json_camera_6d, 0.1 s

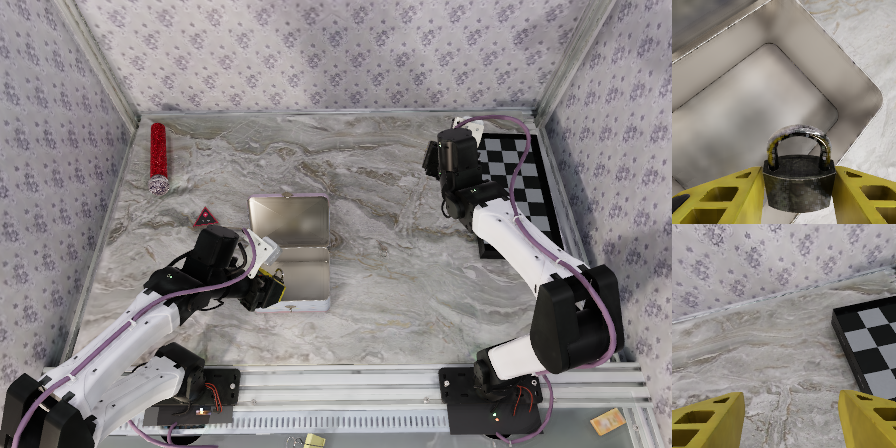R 239 -152 940, 14 -51 85, 97 24 -1, 46. L -126 123 908, 62 12 78, 68 41 -60, 31. Camera 952, -1 -51 -86
{"right": {"position": [0.239, -0.152, 0.940], "rotation": [0.195, -0.829, -0.524, 0.971, 0.237, -0.013], "gripper": 0.046}, "left": {"position": [-0.126, 0.123, 0.908], "rotation": [0.393, -0.903, -0.172, 0.682, 0.412, -0.605], "gripper": 0.031}}

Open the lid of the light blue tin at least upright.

{"right": {"position": [0.264, -0.134, 0.950], "rotation": [0.203, -0.856, -0.476, 0.971, 0.237, -0.013], "gripper": 0.046}, "left": {"position": [-0.121, 0.099, 0.904], "rotation": [0.314, -0.939, -0.144, 0.778, 0.341, -0.527], "gripper": 0.025}}
